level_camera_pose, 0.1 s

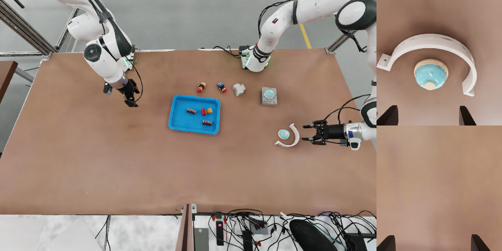R -309 755 424, 12 99 0, -1 0 100, 84. L 666 830 238, -54 82 19, -33 1 -94, 72. Camera 948, -1 94 33, 100 1 0
R423689356512599500499500600084 L666707309446582519467501406072

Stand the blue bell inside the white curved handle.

L666707310446582519467501406071
